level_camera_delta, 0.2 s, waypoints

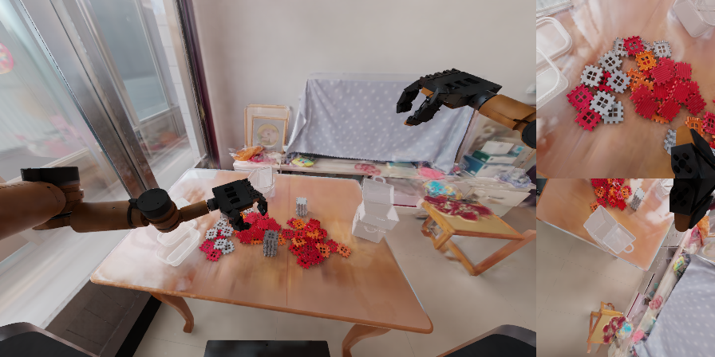R 516 187 651, -12 93 34, -39 27 -88, 68, tips -95 -70 153, -115 -140 155, -92 -159 153, -37 -91 42, -19 -109 35. L -63 559 494, 17 99 1, 44 -9 90, 69, tips -96 70 153, -116 141 154, -91 159 153, -37 91 42, -18 109 35. Base. Head 0 36. Camera 685, 0 58 81, 100 0 0

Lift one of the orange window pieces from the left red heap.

R500501500501500500498t500500500i501501500m501501500r500500500l500500499 L498508512499500500499t501500500i500500500m499501500r500500500l500500499 B500500500 E500498
